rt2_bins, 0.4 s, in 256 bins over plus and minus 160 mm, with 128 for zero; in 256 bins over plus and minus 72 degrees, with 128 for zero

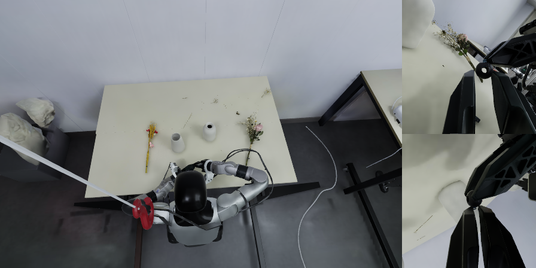R 256 -18 121, 37 68 -63, -39 73 55, 2. L 250 -3 104, 51 -84 16, -73 -33 60, 14. Camera -106 -25 1160, 46 -3 -89, -7 -100 0

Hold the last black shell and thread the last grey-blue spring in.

0 128 128 128 129 128 128 202 128 128 128 128 128 128 255
